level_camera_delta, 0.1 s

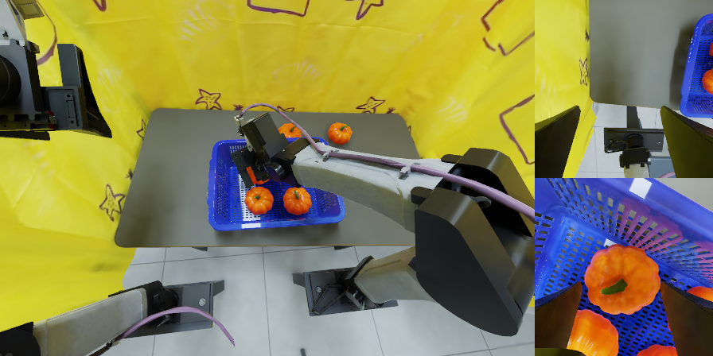R -1 520 270, -30 82 49, 86 0 51, 86. L -286 247 193, -6 86 50, 99 1 10, 87. Camera 564, 4 90 43, 100 -5 0

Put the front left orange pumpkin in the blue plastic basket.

R501515498498502498501 L500500500500500500500
